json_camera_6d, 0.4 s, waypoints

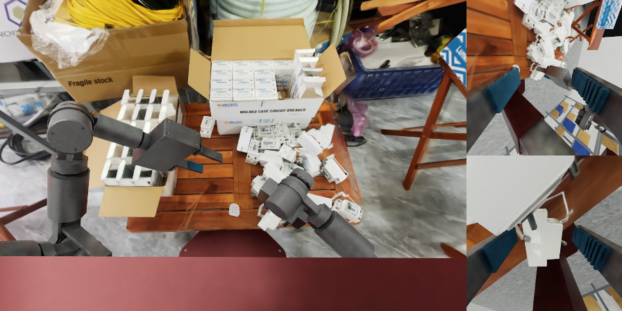R 140 192 728, -1 48 88, 77 56 -30, 74. L -66 19 576, 70 29 66, 71 -39 -59, 68. Base. Head 0 62. Camera 782, 0 -47 -88
{"right": {"position": [0.140, 0.192, 0.728], "rotation": [0.638, -0.674, 0.373, 0.770, 0.565, -0.296], "gripper": 0.074}, "left": {"position": [-0.066, 0.019, 0.576], "rotation": [-0.087, -0.876, 0.475, 0.710, -0.389, -0.588], "gripper": 0.068}, "base": [0.000, 0.000, 0.000], "head": [0.000, 1.080]}

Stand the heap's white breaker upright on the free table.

{"right": {"position": [0.138, 0.205, 0.751], "rotation": [0.632, -0.677, 0.377, 0.774, 0.561, -0.292], "gripper": 0.034}, "left": {"position": [-0.066, 0.019, 0.575], "rotation": [-0.087, -0.877, 0.472, 0.709, -0.388, -0.589], "gripper": 0.066}, "base": [0.000, 0.000, -0.001], "head": [0.000, 1.079]}
